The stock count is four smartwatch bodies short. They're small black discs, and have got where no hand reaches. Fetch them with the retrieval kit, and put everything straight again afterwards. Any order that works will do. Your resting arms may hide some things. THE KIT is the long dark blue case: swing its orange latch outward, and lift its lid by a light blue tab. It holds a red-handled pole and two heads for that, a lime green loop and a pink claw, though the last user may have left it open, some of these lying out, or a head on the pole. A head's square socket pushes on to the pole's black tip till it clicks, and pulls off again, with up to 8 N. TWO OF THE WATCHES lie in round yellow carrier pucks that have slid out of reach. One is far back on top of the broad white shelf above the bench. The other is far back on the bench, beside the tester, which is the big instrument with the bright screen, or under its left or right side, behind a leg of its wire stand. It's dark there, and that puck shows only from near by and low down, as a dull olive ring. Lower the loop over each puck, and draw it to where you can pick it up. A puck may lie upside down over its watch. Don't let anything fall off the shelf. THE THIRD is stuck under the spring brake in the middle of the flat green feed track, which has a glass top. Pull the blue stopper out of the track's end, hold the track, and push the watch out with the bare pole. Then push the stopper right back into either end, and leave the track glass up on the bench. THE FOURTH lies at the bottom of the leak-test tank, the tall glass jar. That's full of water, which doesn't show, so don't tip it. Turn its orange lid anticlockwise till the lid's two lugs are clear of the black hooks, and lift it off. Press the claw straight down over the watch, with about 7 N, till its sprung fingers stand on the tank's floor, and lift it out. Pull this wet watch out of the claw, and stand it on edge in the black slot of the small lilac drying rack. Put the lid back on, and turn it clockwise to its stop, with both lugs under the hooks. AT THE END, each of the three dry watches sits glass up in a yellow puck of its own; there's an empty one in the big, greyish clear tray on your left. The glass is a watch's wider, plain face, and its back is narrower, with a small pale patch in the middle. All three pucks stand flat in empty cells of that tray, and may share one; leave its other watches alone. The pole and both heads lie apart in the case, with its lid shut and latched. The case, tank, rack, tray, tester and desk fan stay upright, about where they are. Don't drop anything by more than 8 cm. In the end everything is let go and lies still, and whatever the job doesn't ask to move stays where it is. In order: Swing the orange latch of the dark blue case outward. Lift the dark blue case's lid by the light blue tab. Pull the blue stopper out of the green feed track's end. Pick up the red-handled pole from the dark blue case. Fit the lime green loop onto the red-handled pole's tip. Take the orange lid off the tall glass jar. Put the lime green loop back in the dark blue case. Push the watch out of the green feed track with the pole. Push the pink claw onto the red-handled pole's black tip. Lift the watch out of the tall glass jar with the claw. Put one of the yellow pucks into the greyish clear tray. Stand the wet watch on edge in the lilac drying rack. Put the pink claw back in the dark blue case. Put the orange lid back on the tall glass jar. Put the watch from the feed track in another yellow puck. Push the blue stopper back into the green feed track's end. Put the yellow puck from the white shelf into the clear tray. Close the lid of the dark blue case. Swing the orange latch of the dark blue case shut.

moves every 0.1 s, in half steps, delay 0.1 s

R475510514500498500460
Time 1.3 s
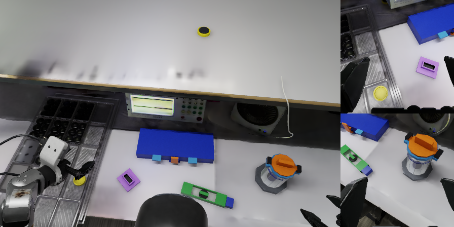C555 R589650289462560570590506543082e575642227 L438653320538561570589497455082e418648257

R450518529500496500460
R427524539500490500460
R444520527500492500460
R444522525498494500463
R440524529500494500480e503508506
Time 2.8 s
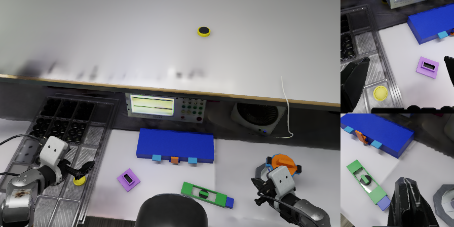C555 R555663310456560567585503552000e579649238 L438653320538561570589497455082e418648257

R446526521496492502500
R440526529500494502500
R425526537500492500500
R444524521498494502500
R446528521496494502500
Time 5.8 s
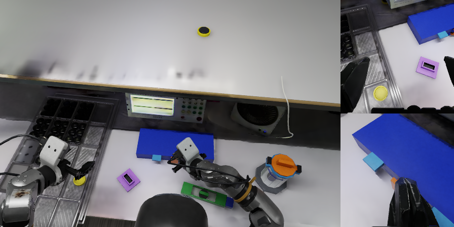C555 R504685338446562558575503566000e562663284 L438653320538561570589497455082e418648257

R490482505508496501500
R490482503506496501500
R490482503506496501500
R492486503
R494492501
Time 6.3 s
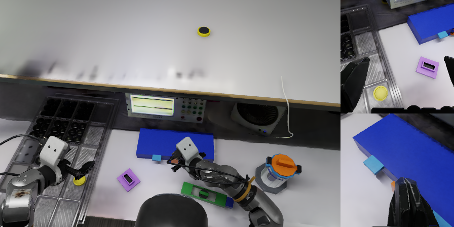C555 R504684339446560559575502567000e561663285 L438653320538561570589497455082e418648257

R496496500
hold
hold
R495510514
R491520529
R494538527
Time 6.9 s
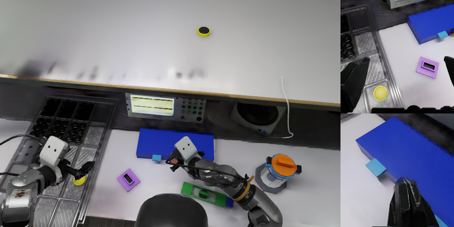C555 R502684340445559558573502568000e561663285 L438653320538561570589497455082e418648257

R503552514
R503540486
R501526466
R501522444
R502518438
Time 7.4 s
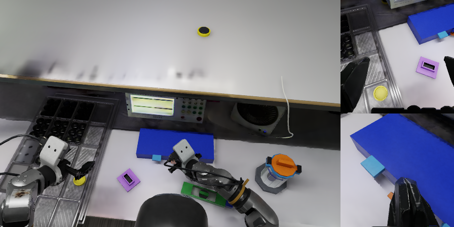C555 R501690338445559560574501567000e560667282 L438653320538561570589497455082e418648257

R503508442498502498540
R501504448500504500540
R517500468504526502540
R535496491508546503526
R542490502510556505513
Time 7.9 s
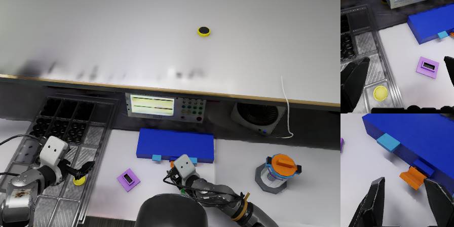C555 R504691329454557568582500557052e560672275 L438653320538561570589497455082e418648257

R547488508510560505500
R549488508512562505500
R551490508512564503500
R553492505512562501500
R551494504512562503500
